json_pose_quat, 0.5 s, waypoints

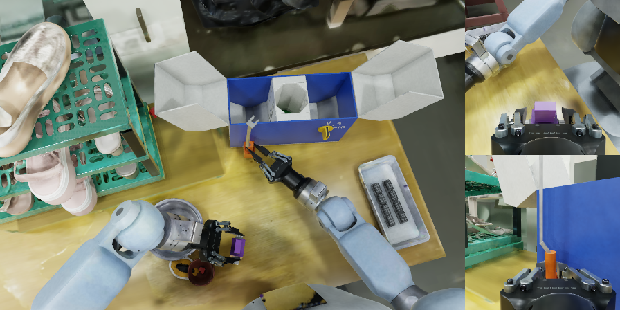R 480 -66 79, 83 56 -7, 56 -83 0, 18. L 217 41 178, -27 -62 -73, -92 40 0, 56. Camera 170 71 1178, 26 -7 -96, -26 -97 0
{"right": {"position": [0.480, -0.066, 0.079], "rotation": [0.198, -0.699, -0.216, -0.652], "gripper": 0.018}, "left": {"position": [0.217, 0.041, 0.178], "rotation": [0.305, 0.509, -0.780, 0.200], "gripper": 0.056}}

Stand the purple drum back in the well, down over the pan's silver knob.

{"right": {"position": [0.480, -0.065, 0.067], "rotation": [0.198, -0.699, -0.218, -0.652], "gripper": 0.000}}
